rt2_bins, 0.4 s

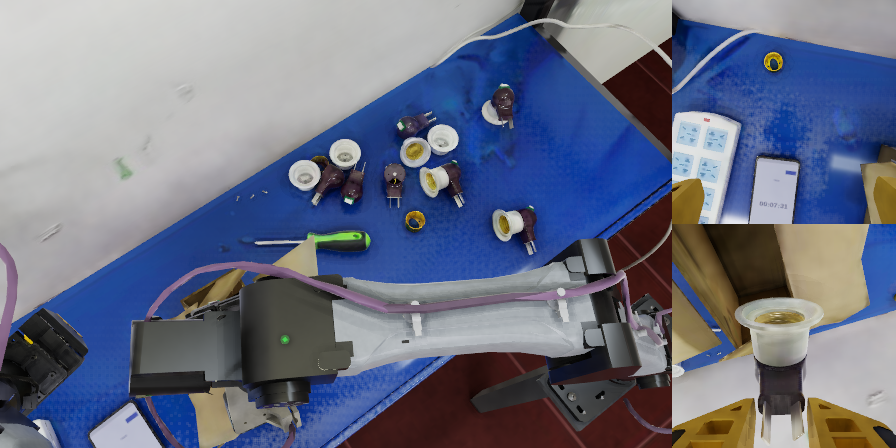R 302 176 200, 47 10 -88, 18 96 21, 22. L 372 371 226, 43 7 -90, 20 -98 1, 82. Camera 129 149 816, 30 -21 -93, -58 -82 0

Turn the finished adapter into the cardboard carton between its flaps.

0 128 129 128 129 128 128 254 128 128 128 128 128 128 30
